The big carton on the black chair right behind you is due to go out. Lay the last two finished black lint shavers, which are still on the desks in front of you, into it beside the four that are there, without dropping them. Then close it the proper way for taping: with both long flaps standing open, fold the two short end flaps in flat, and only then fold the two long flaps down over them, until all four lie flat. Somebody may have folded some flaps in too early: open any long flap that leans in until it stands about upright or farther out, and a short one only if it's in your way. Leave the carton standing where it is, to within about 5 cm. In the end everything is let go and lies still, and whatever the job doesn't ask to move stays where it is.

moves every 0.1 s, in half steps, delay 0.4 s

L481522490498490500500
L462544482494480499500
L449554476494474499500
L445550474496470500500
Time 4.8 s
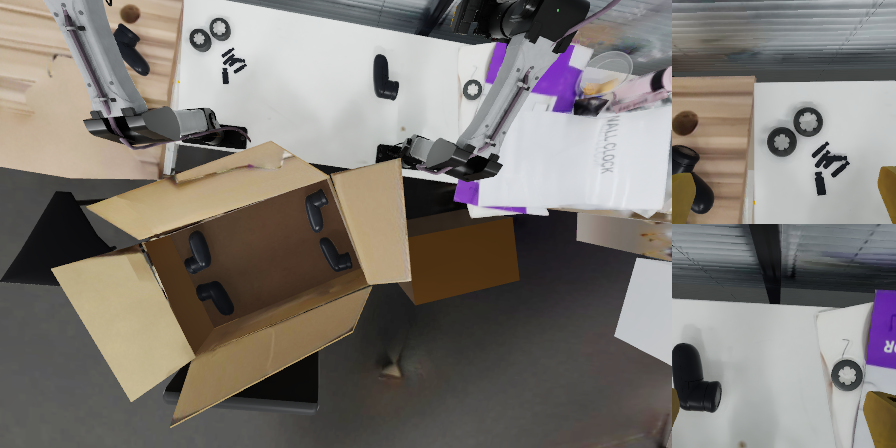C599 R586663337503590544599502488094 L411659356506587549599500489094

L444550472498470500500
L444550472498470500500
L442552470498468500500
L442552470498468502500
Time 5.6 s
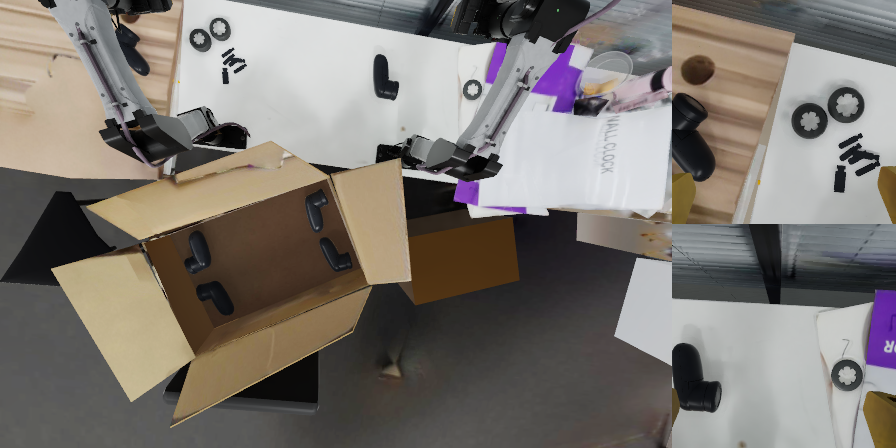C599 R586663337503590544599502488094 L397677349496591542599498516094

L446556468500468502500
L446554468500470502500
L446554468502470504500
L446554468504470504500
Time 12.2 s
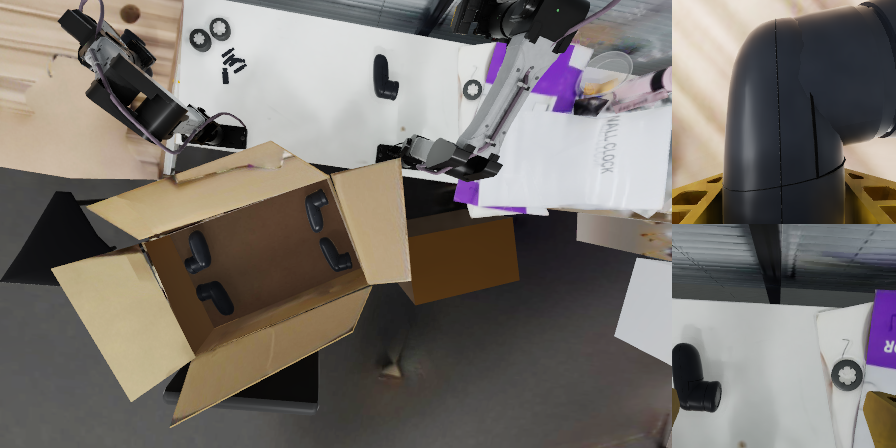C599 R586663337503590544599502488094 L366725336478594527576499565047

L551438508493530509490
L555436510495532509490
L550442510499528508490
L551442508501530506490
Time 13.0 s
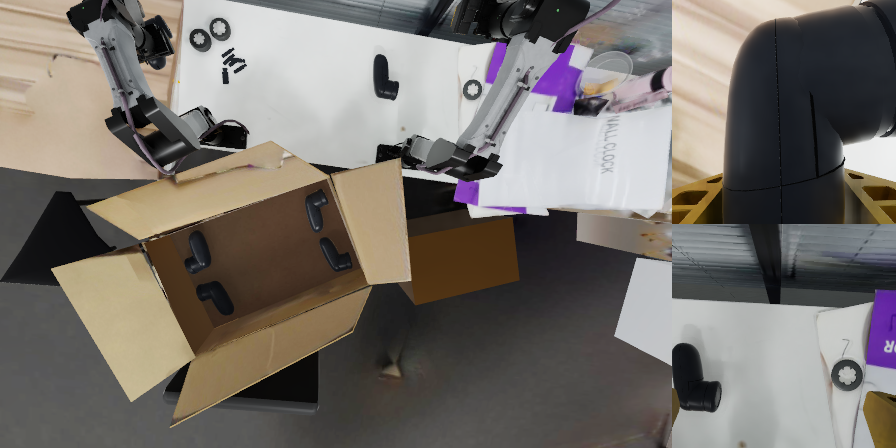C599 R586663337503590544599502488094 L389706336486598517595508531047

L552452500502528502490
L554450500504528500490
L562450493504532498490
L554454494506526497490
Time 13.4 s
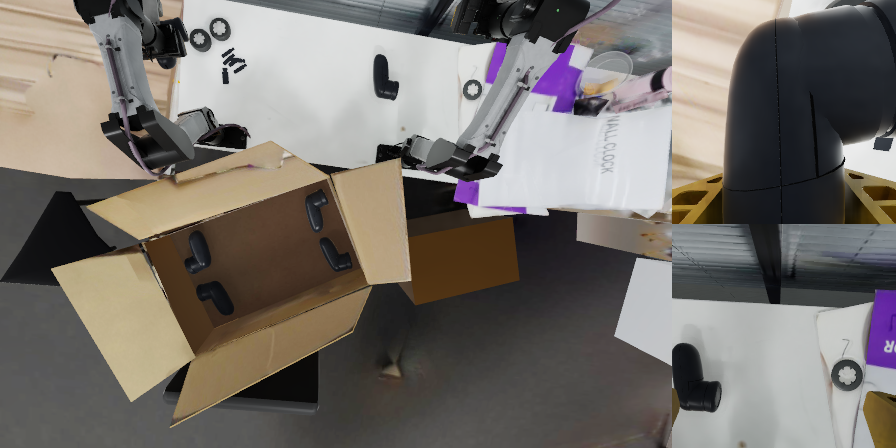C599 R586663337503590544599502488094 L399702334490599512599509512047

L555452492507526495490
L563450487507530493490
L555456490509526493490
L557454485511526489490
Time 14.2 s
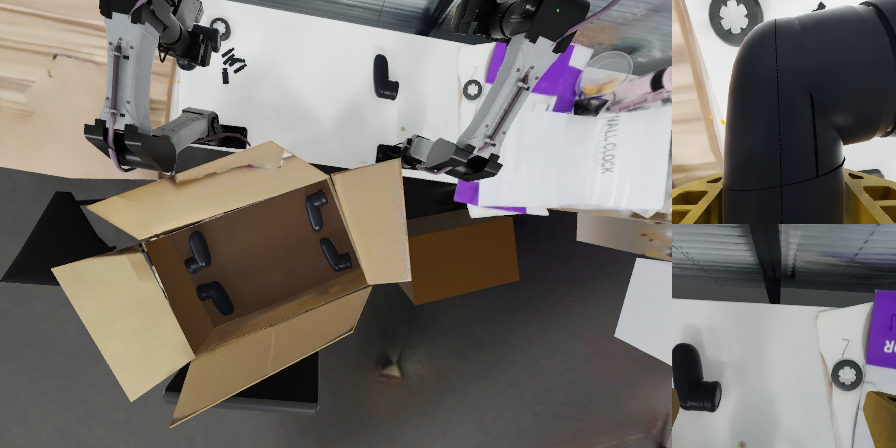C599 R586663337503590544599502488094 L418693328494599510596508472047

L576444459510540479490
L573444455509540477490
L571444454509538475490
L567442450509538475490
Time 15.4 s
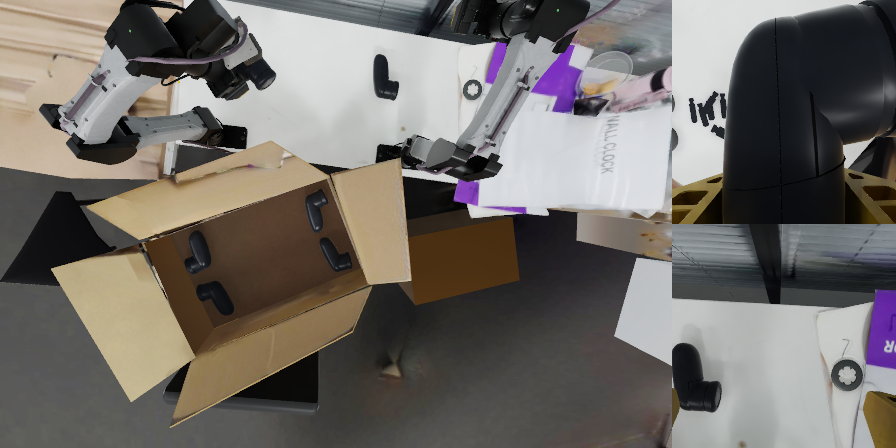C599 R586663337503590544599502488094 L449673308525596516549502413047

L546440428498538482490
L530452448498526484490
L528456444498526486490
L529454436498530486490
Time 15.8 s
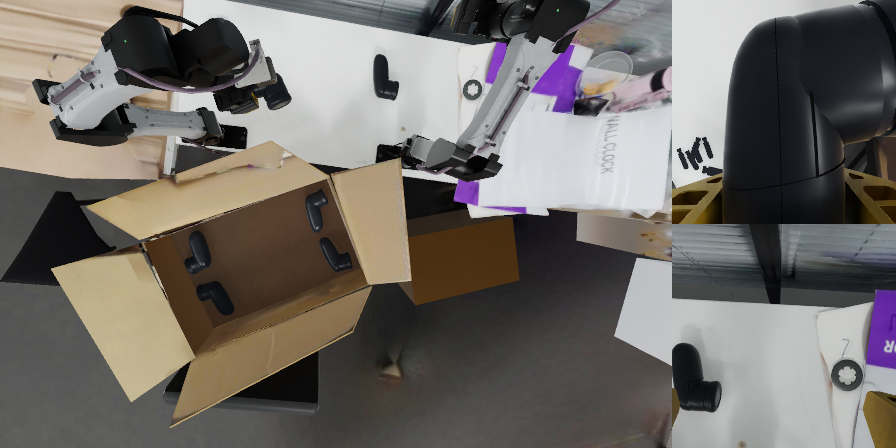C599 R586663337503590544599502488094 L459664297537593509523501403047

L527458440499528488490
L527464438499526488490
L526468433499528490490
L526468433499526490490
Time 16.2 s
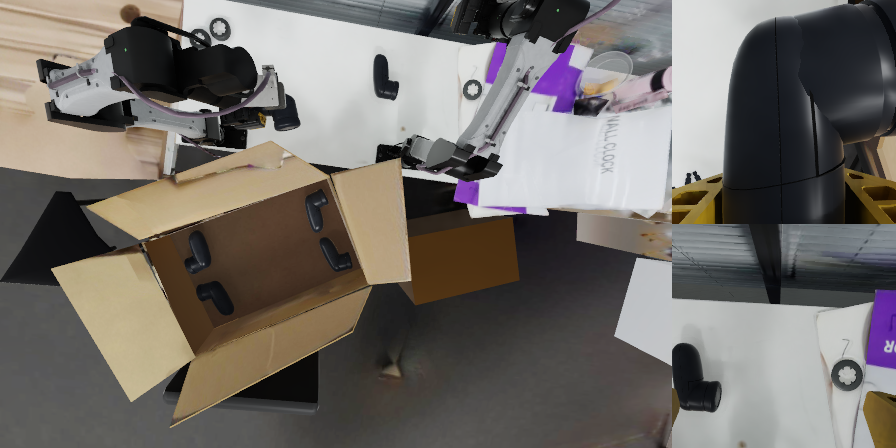C599 R586663337503590544599502488094 L465658287543590501503500400047

L528478430499526490490
L526486427499526490490
L523492423499526492490
L521502423499524494490
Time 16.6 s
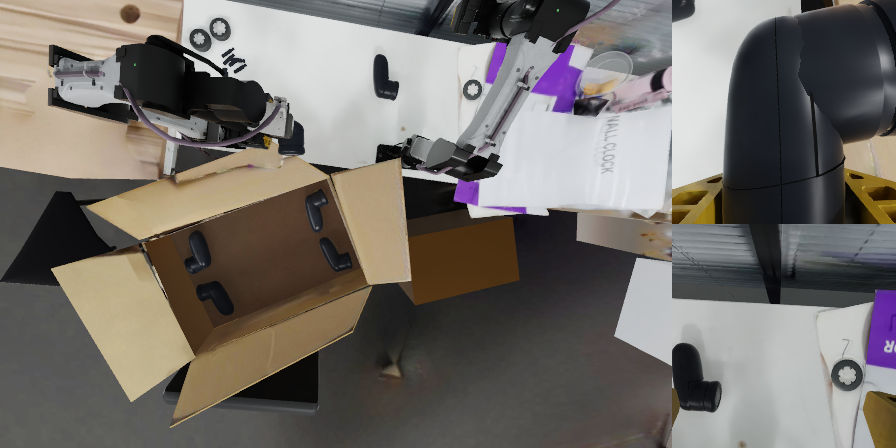C599 R586663337503590544599502488094 L470655275543590493483501401047

L520510425500524496490
L516518426500522498490
L510532428502522502490
L506542431503522506490
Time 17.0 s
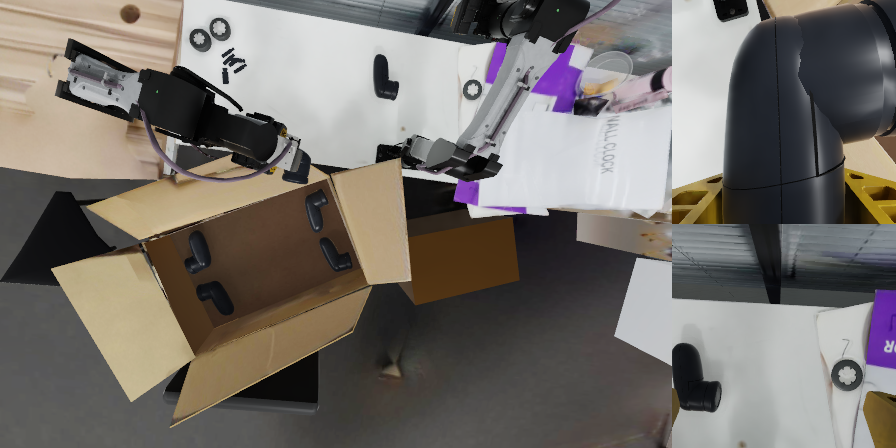C599 R586663337503590544599502488094 L473657262542589486465502406047

L505542437503518506490
L503528457500512504490
L500524464500512502490
L500520468500510500490
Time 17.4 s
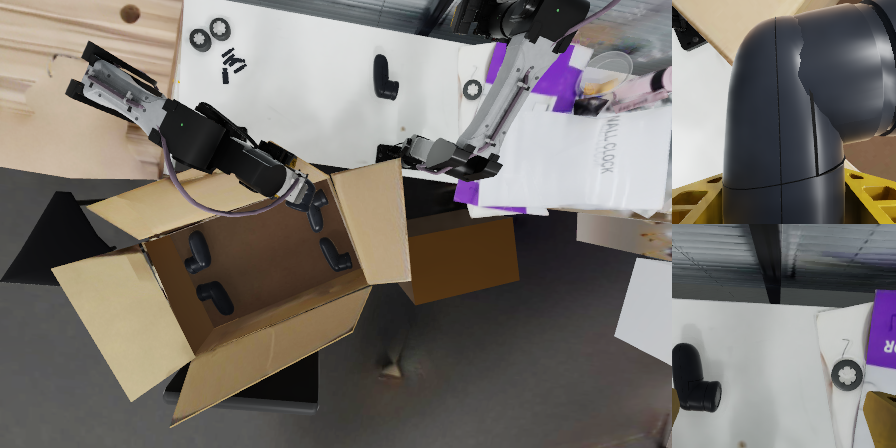C599 R586663337503590544599502488094 L476661249540589481451503413047

L498520466500512502490
L499520470500510502490
L499516476500508502490
L499512478498506500490
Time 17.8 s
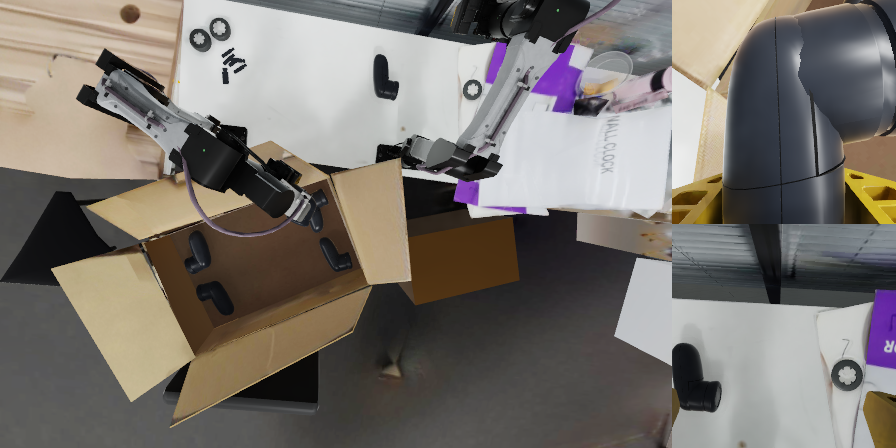C599 R586663337503590544599502488094 L477666242536591479444503417047

L500510482498506500490
L498510482498506500490
L498510482498506502490
L498510482498506502490
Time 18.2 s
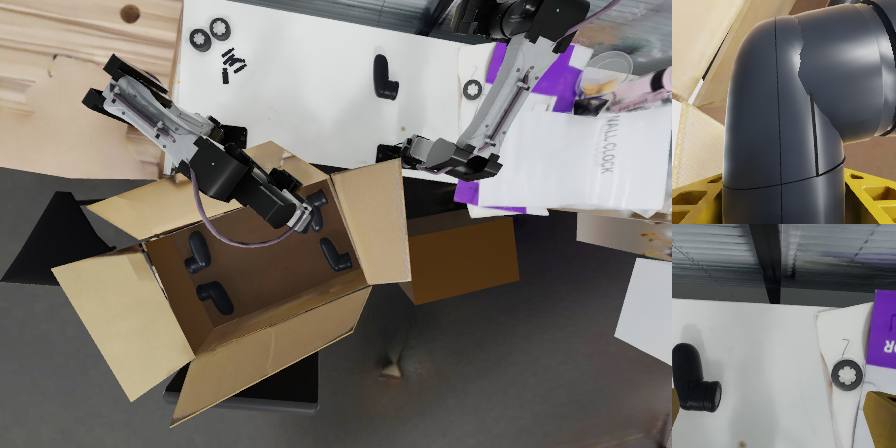C599 R586663337503590544599502488094 L477670237534591478440503420047

L498506486
L499502488
L497498492
L497498492
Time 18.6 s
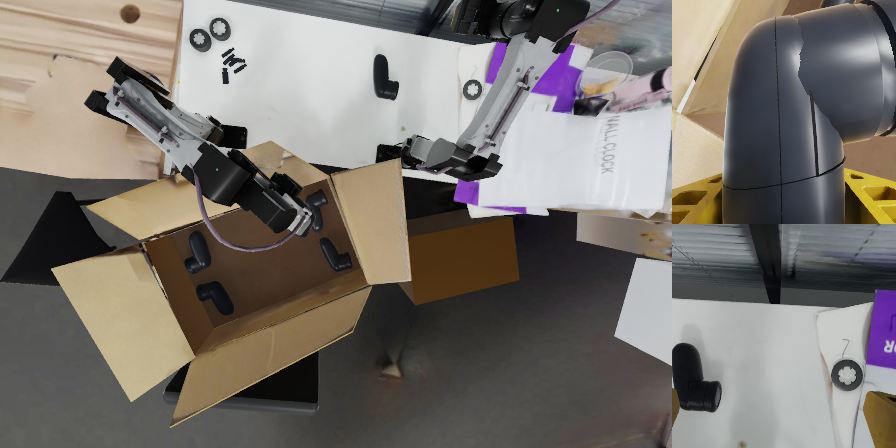C599 R586663337503590544599502488094 L477672235534592478439504421047

L497498492
L497498492
L499498494
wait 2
L495520476498508500490
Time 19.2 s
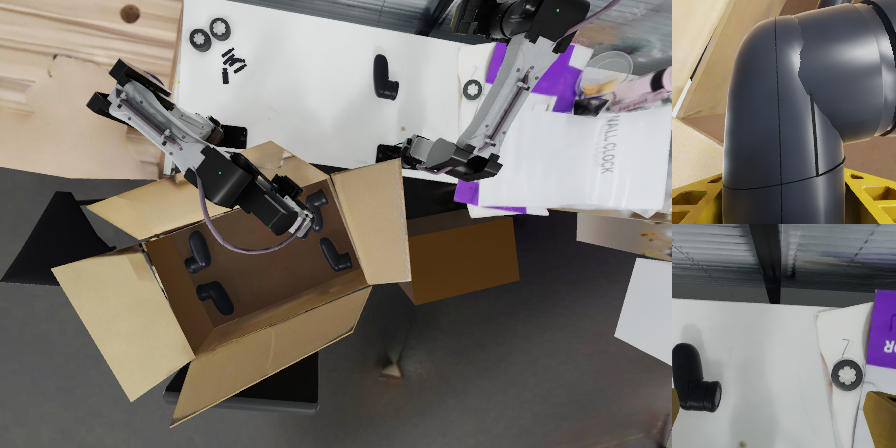C599 R586663337503590544599502488094 L477672234533592478438504422047

L493540455498512502490
L487556443500516504490
L487562441501518506490
L487564443500516504490
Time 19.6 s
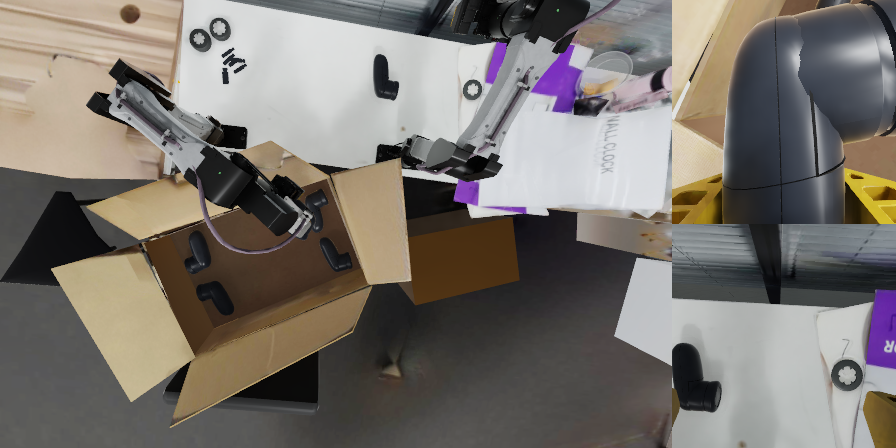C599 R586663337503590544599502488094 L477673233534591477437503422047

L488564445500516504490
L486562445500516504490
L488564445498516504490
L486564445498518502490
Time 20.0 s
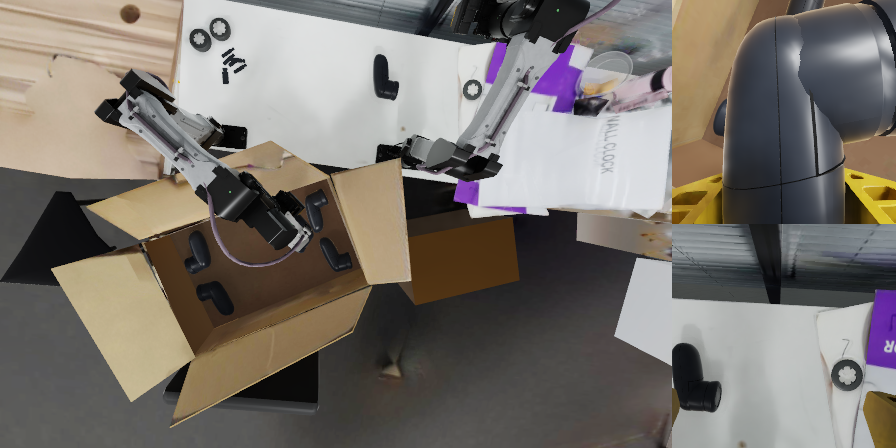C599 R586663337503590544599502488094 L476681224531591473430502428047

L486566445498518502490
L484566447500516502490
L486566447500516502490
L486570451500514502490
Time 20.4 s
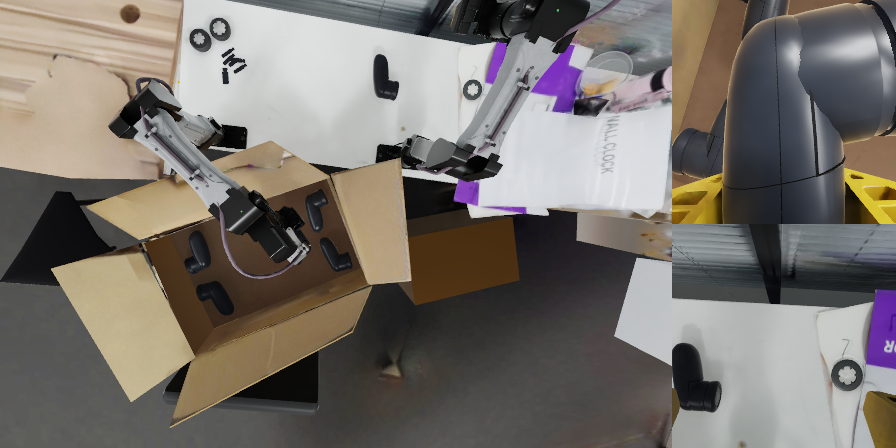C599 R586663337503590544599502488094 L474691213528590468424501435047

L489572453498514502490
L489574457500514502490
L491550475502510504490
L494546483502506502490
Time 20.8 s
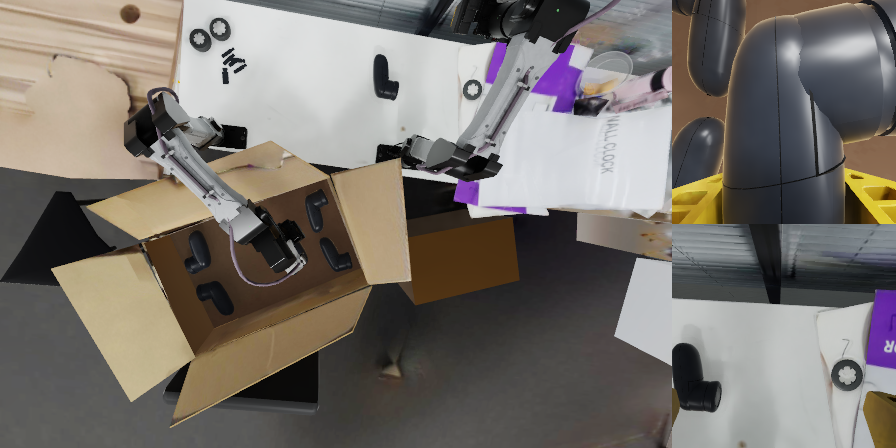C599 R586663337503590544599502488094 L473702203526590464418500443047

L500542482498504500490
L500546482
L495542493
L496536496
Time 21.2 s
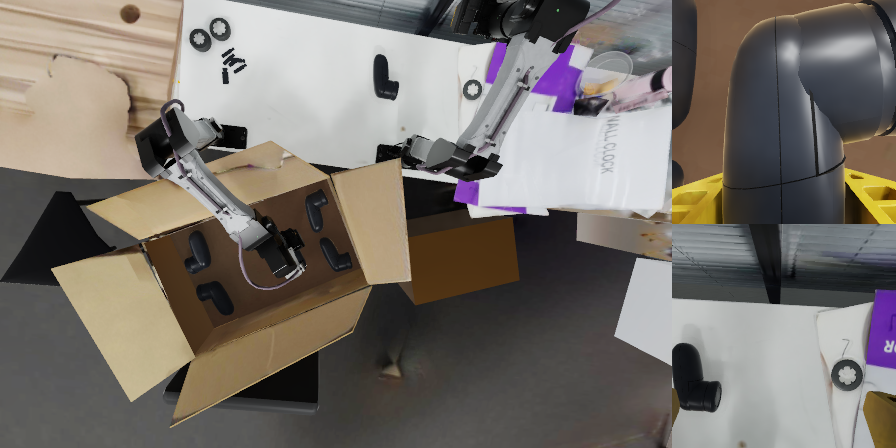C599 R586663337503590544599502488094 L472713196523589462414500448047

L499528494
L502526496
L500526498
L498524498
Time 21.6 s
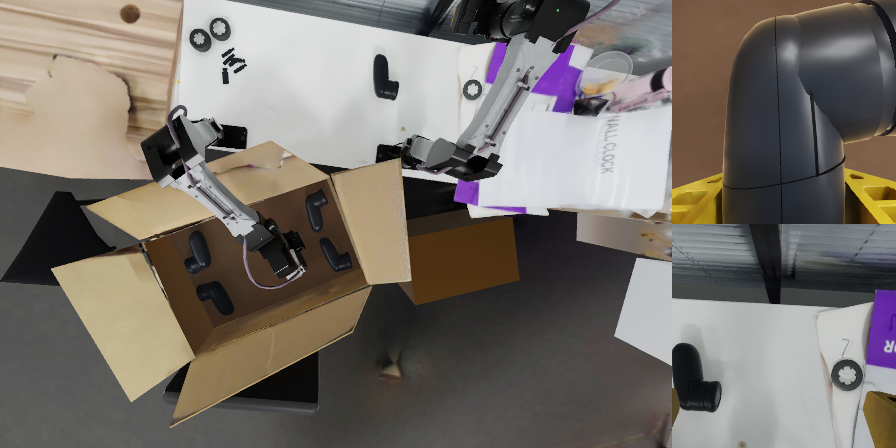C599 R586663337503590544599502488094 L472719194523589461414500450047

L500522498
L500524498
L500522498
L498516500
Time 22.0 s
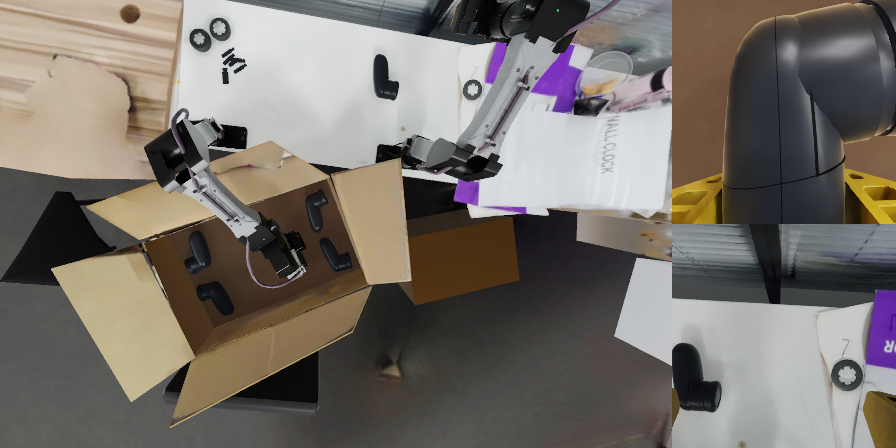C599 R586663337503590544599502488094 L472722193523589460414500450047

L498510502
L498506500
L498506500
L498506500
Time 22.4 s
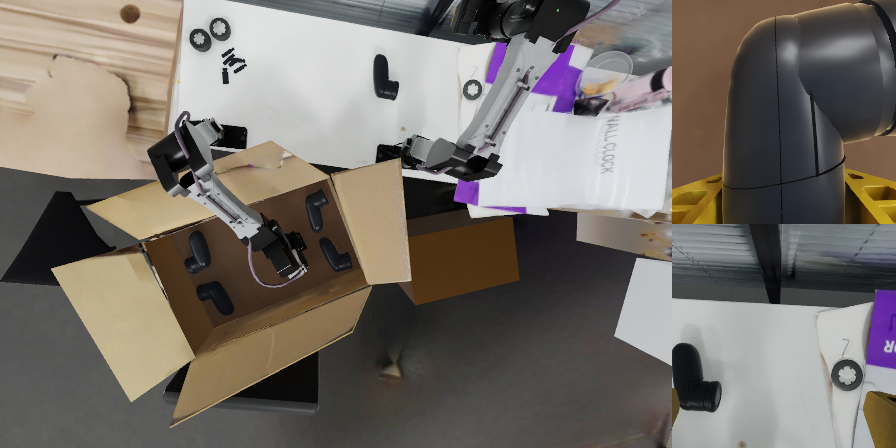C599 R586663337503590544599502488094 L473725192523589460414500450047

L498506500
L498504500
hold
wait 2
L500500500500500500530
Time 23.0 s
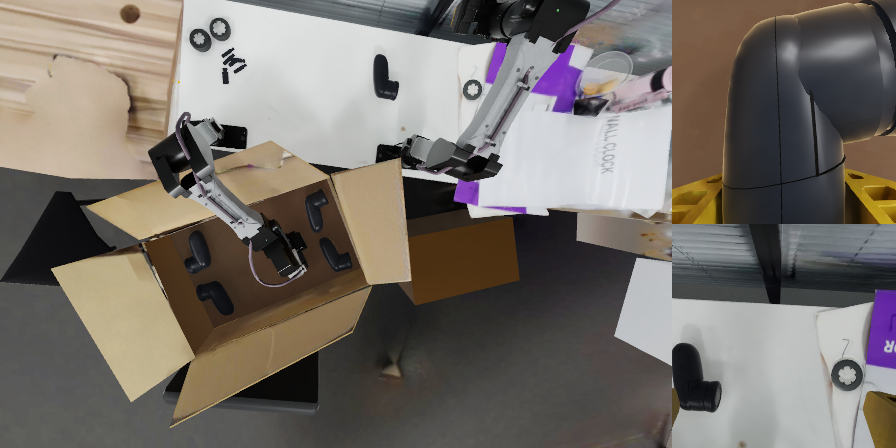C599 R586663337503590544599502488094 L472726192522589461413500450047

L500500500500500500530
L500500500500500500524
hold
hold
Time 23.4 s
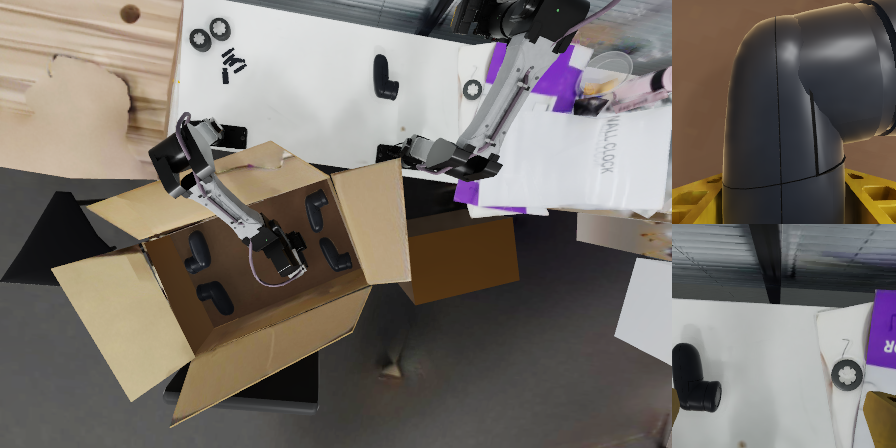C599 R586663337503590544599502488094 L472726192522589461413499450049

hold
L497486506
L495470509
L495452511
L499428506
L509400507491498493500
L517380508489494491500
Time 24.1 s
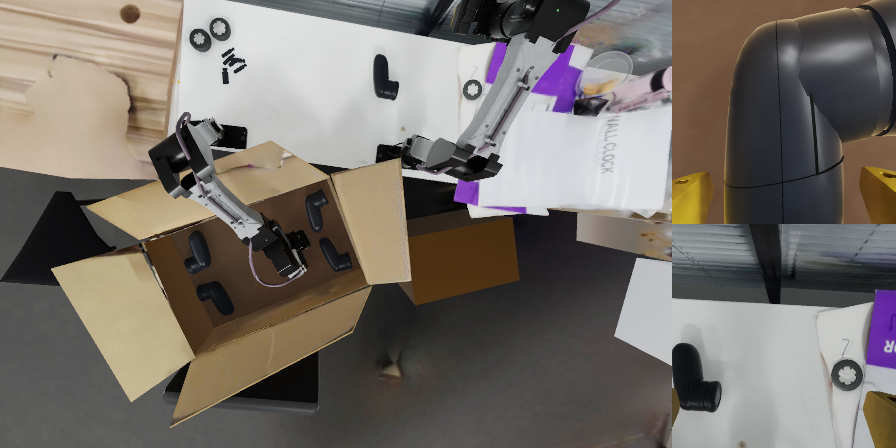C599 R586663337503590544599502488094 L472726193522590461413499450075

L533366528489486491500
L547360545489478491500
L564362563489468491500
L569366571491464489500
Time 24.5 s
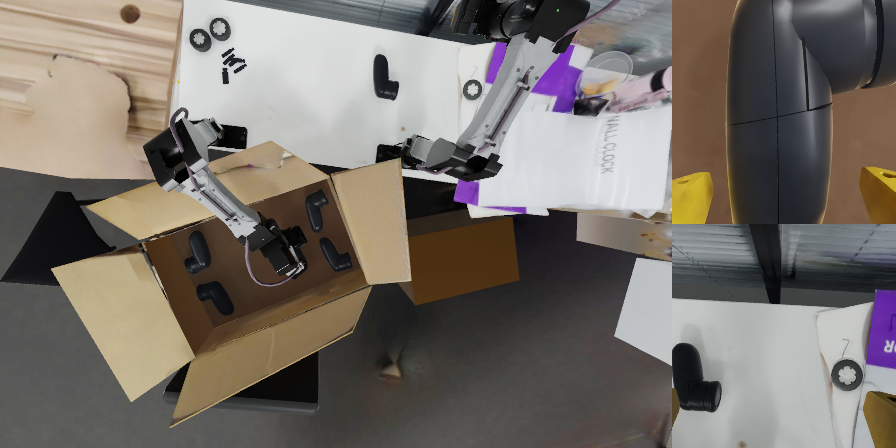C599 R586663337503590544599502488094 L469722197519592466413499450075

L569374579491462489500
L570380583492460487500
L571384591492458485500
L569386595494458485500
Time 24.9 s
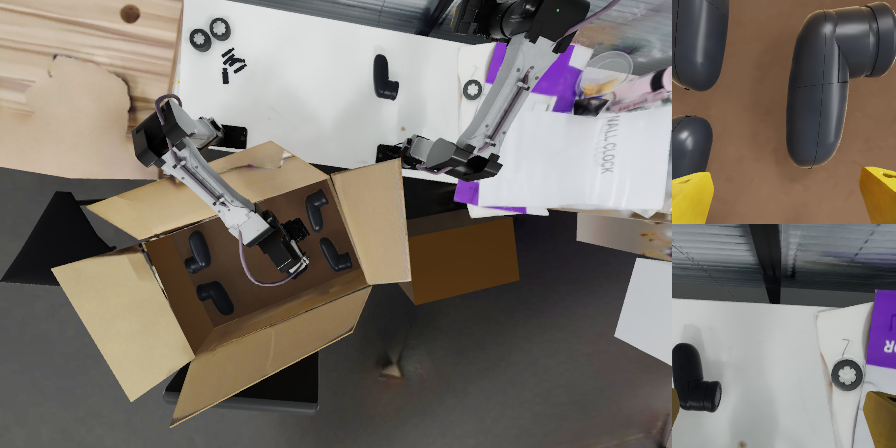C599 R586663337503590544599502488094 L473705205521592468419498441075

L561398590494460485500
L556408582494462485500
L545420579494466487500
L544428584495464489500
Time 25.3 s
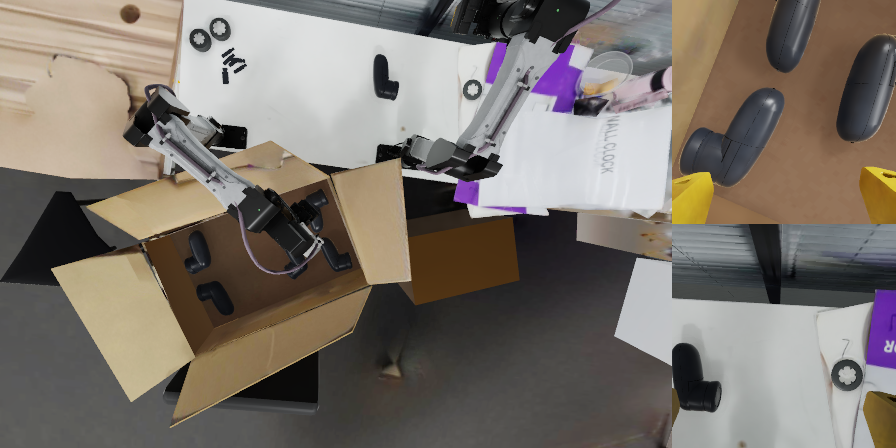C599 R586663337503590544599502488094 L483691218528592472432497426075

L540432588495462489500
L536434588495462489500
L533442593495460491500
L529450597495458493500
